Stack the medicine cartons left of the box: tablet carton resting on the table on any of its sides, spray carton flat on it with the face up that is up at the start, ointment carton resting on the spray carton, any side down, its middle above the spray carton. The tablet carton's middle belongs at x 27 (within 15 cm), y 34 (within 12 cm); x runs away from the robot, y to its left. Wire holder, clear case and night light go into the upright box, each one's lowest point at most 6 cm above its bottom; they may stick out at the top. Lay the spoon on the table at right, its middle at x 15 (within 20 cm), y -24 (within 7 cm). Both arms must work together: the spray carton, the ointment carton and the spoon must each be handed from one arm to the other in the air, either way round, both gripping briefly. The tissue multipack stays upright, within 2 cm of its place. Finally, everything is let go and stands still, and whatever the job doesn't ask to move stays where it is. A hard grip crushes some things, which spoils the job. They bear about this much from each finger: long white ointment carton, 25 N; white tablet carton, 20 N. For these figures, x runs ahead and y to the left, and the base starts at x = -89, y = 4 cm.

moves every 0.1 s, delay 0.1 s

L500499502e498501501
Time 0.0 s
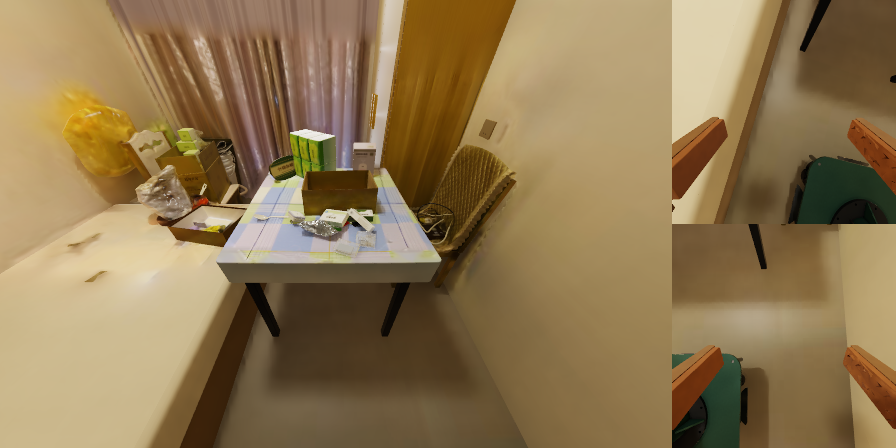C539 R606657230500587550600501499072e611578118 L390667246498587549596488526072e397608133 E500539

L500497508502501500500e494502502
L501494517506503500500e486504504
L502490525508505500500e478505507
L503486532510506500500e470509512
L505480540513508500500e463510517
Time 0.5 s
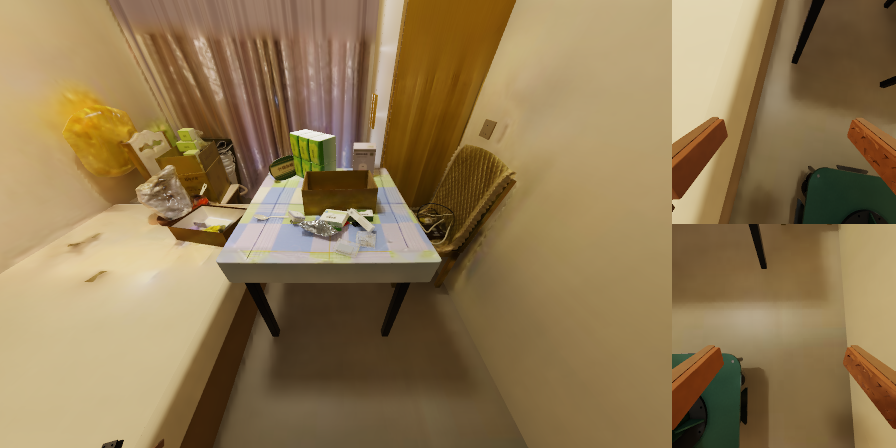C539 R606657230500587550600501499072e611578118 L391662257502580560598486516072e387610137 E500539

L508476544514510500500e457510521
L511470547515511500500e452509527
L514465548517513499500e448506532
L518460548518515499500e445502537
L522457546517517499500e442498544
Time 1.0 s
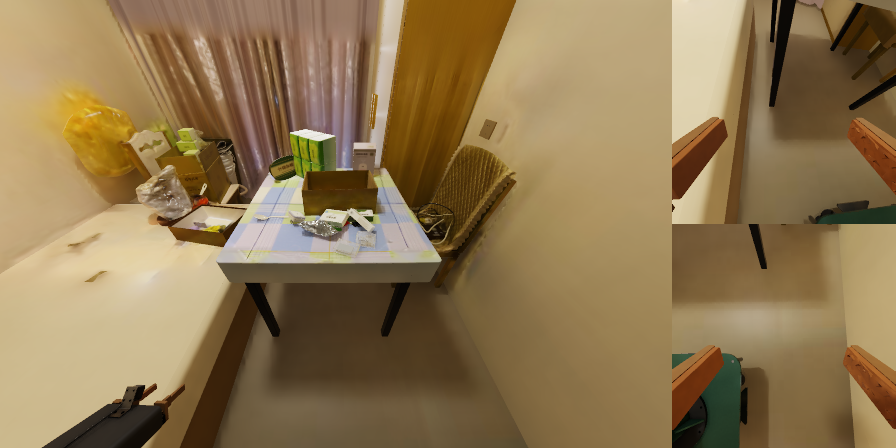C539 R606657230500587550600501499072e611578118 L399645281519559579598484488072e362612152 E500539

L526453542517518498500e441493550
L528450537517519498500e441485553
L531450530516521499500e443477557
L532449523515522500500e446469560
L532449516513522501500e450461562
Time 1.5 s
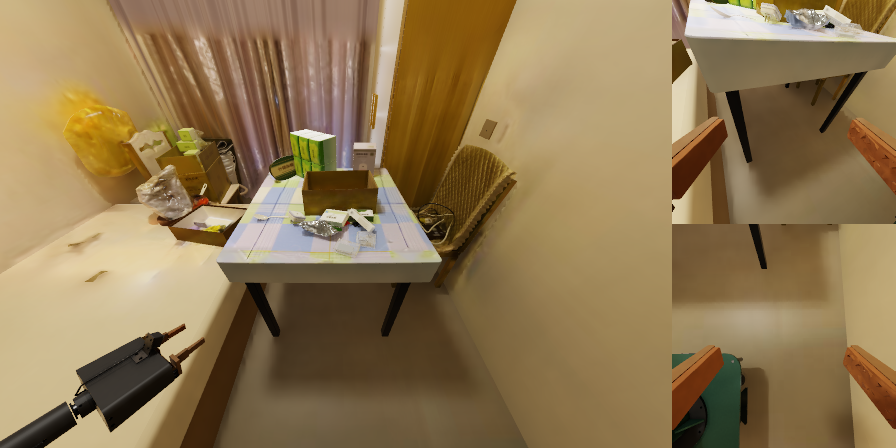C539 R606657230500587550600501499072e611578118 L415619299552532579585490448072e333602180 E500539

L532452509511523501500e456452562
L530454503509523502500e462443560
L526458497507522504500e469436556
L524461492506522505500e476430551
L520466488504522506500e484425546
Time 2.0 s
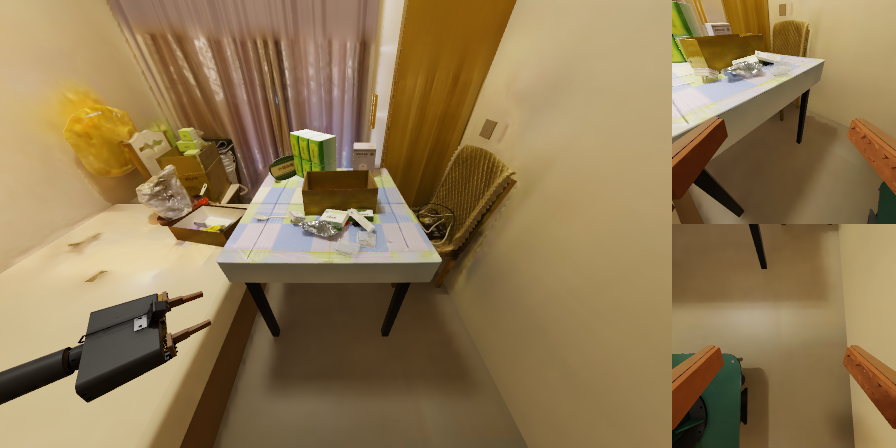C539 R606657230500587550600501499072e611578118 L431595299580524555556502417072e315573209 E500539

L516470486503521507500e492422539
L512473484501518509500e499420532
L509475482499516509500e506420525
L506481480498516510500e512422519
L501478484498513511500e518424511
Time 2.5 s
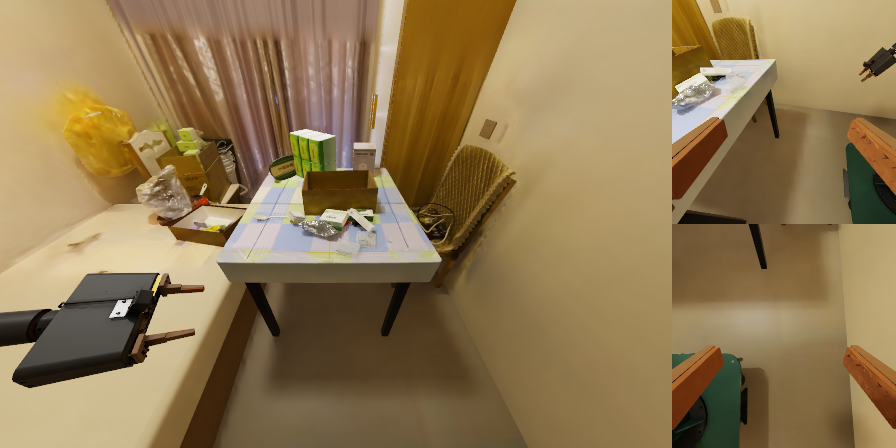C539 R606657230500587550600501499072e611578118 L437581289590536524523509403072e314533225 E500539

L500482483498511512500e522430505
L499484484497509511500e525436500
L497485485496507510500e527442497
L496487486496506510500e528449494
L497488488497505509500e527457492
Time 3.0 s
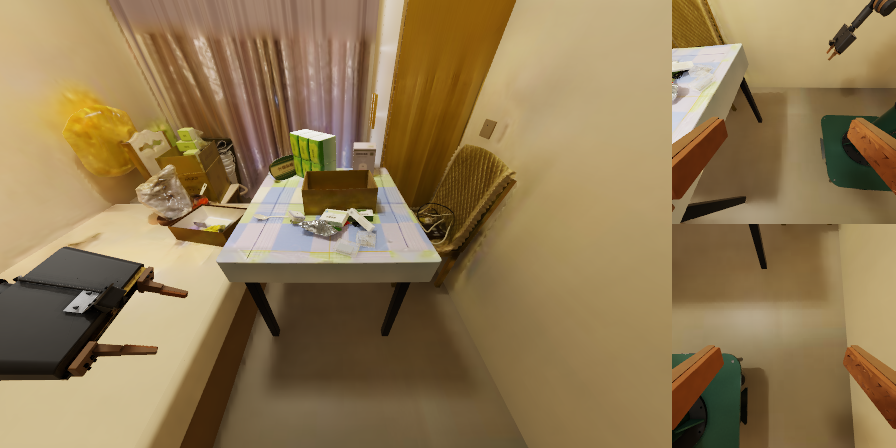C539 R606657230500587550600501499072e611578118 L437572280584555506504505400072e326500226 E500539

L497490490497503508500e525464492
L497492491497502507500e522471491
L497493493498502506500e517478492
L498495495499501504500e513485494
L499498498e507492497
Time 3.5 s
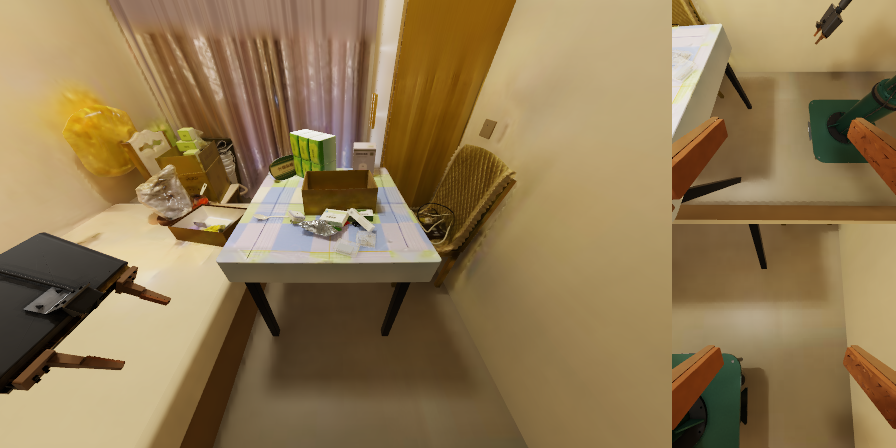C539 R606657230500587550600501499072e611578118 L435567276577564501499501400072e337485222 E500539

Le502498499
hold
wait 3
R501500501e502500500
R502499505502499500500e508500501
R503497510504497500500e516500503
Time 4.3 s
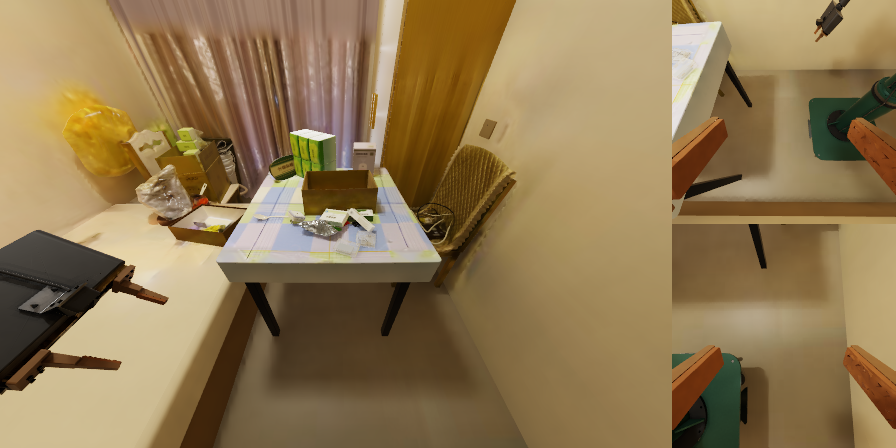C539 R606656231499586551600501499072e614578118 L435567276576564501500501400072e338483221 E500539

R506496515505495499500e525502506
R507494520506493499500e533503509
R508492524508492499500e540501513
R508489528509491500500e546499516
R508487531509489500500e550498521
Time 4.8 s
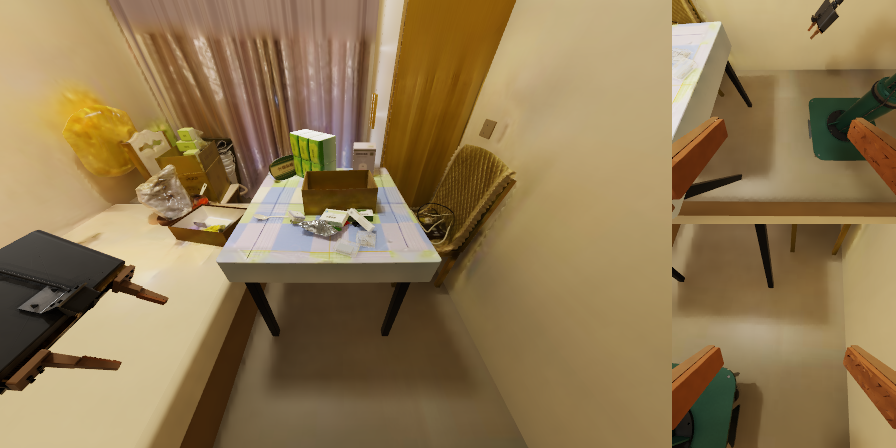C539 R609652242492579561599501512072e631578124 L435567276576564501500501400072e338483221 E500539

R507483535511487500500e554495526
R505479537511486500500e556491531
R504476537510485500500e557487537
R501472538511484500500e557482542
R499469538510483500500e555476547
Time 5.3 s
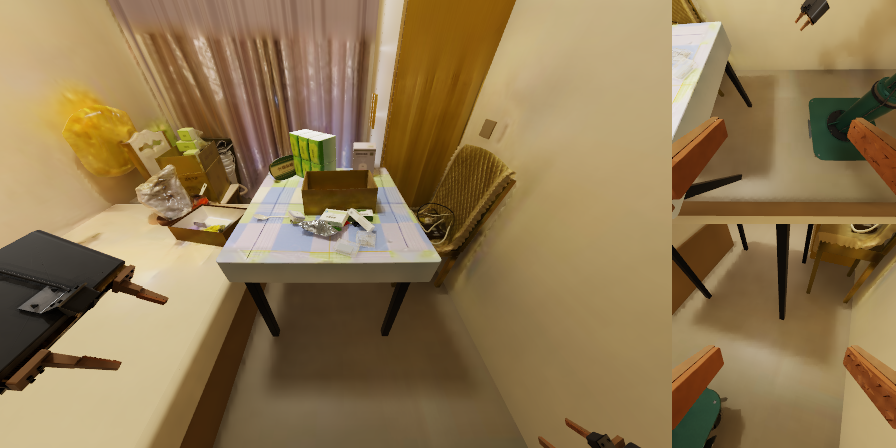C539 R610640261473564572593498536072e659572141 L435567276576564501500501400072e338483221 E500539

R496466537509482501500e551471552
R492461536509482501500e546465555
R489459533508481500500e540459558
R485457530506480500500e533454559
R481456526505480500500e525450559
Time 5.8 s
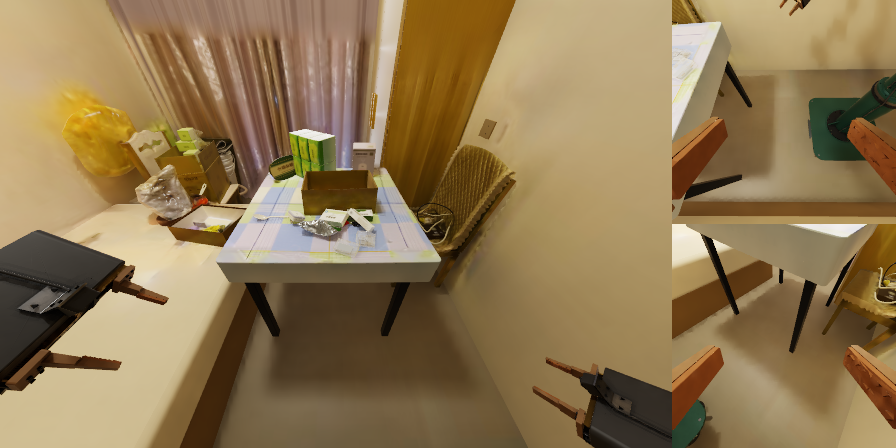C539 R605619279447552567576494565072e680554169 L435567276576564501500501400072e338483221 E500539

R478455521504480499500e517447557
R476455517503480499500e509442556
R472455512501480499500e501441554
R471456508500481497500e493441549
R469460502499481496500e486442545
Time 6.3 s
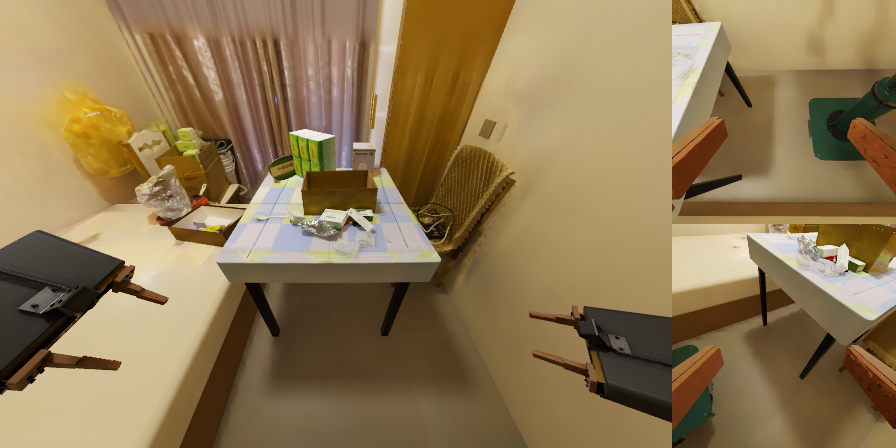C539 R590595287426550545547491588072e684525197 L435567276576564501500501400072e338483221 E500539

R469461499499482496500e479442540
R469465495498483496500e475446535
R470469492497485495500e472450530
R471472490497486495500e469454525
R473476488497487495500e468459521
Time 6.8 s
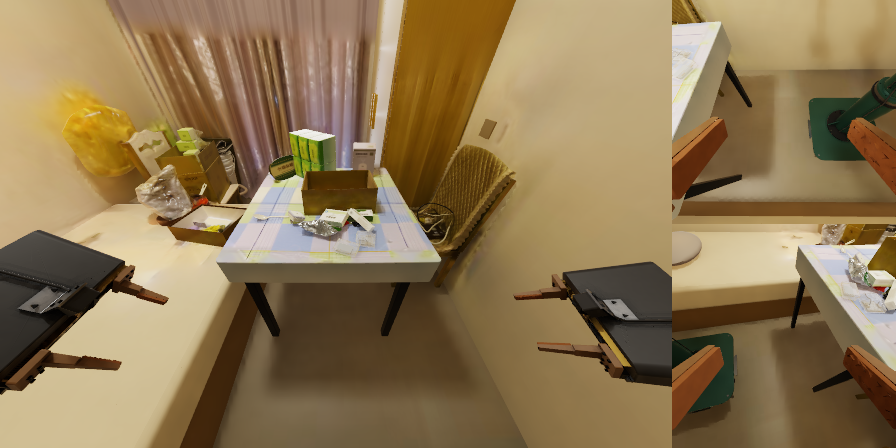C539 R574577283420557519519494598072e673499214 L435567276576564501500501400072e338483221 E500539

R476481488497489495500e469464517
R478484488497490495500e471470513
R482487489497492495500e475475510
R486490491498494496500e479481506
R490494493498496497500e485487504
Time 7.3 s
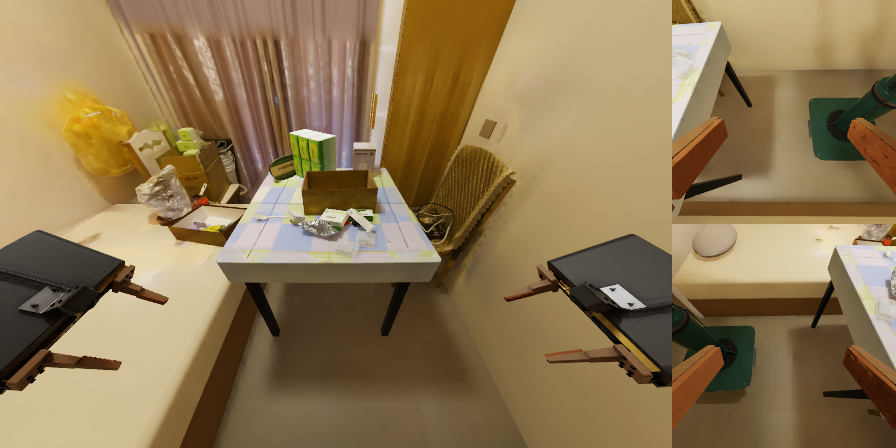C539 R564569277423563502502499600072e660484221 L435567276576564501500501400072e338483221 E500539

R494497496499498498500e491492503
R498499499e496497501
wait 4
B505500499
B510500499
B515500499
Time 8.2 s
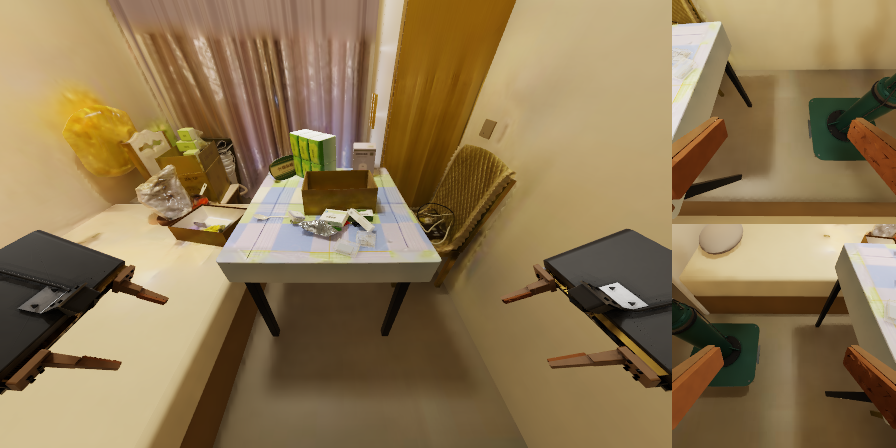C539 R562568276424565500500500600072e657481223 L435567276576564501500501400072e338483222 E500539

B518500500
B519500500
B520500500
B520500500
B520500500
